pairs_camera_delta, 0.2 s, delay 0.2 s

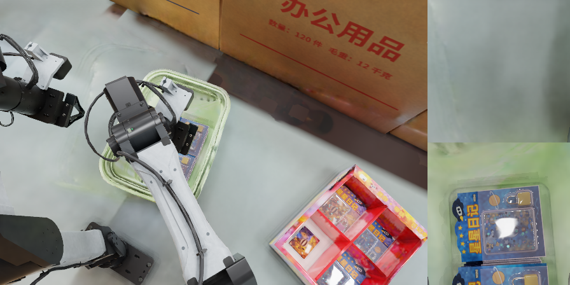R -94 -38 642, 15 -15 98, 92 40 -7, 82. L -335 -78 606, 11 3 99, 95 30 -12, 82. Camera 783, 0 -34 -94

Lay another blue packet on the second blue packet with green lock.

R: position x=+5 y=+1 z=+37 rotation rx=-3.1 ry=+0.3 rz=-2.9 grip=+1 | L: position x=+0 y=+0 z=+0 grip=+1
